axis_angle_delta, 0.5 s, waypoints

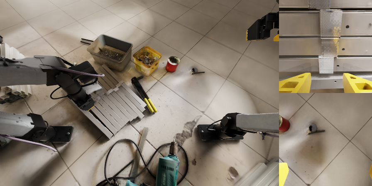R 267 -448 317, 49 -2 -87, -3 -100 1, 94. L 137 243 49, -3 2 -100, -70 -72 0, 36. Camera -77 -4 552, 47 -2 -88, -1 -100 2

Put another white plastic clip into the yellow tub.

right position: 0.0 0.0 0.0
left position: 0.2 -0.1 -1.4; rotation: 0.85 0.22 0.48 1.0; gripper: 3.6
